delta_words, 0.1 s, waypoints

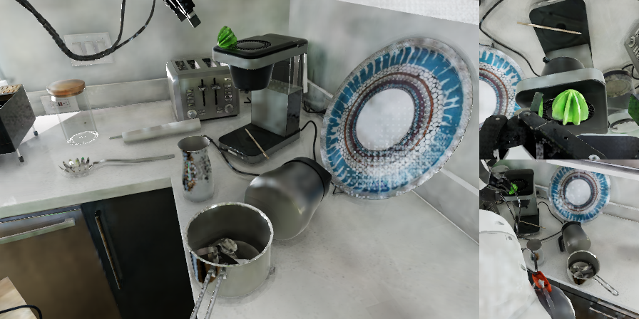R -127 133 872, 45 85 27, -48 -2 88, 88. Camera 550, -1 53 85, 100 2 0

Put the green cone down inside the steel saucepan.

R right 36 up 24 away 8 tipaway 1 ccw 2 tipright 5
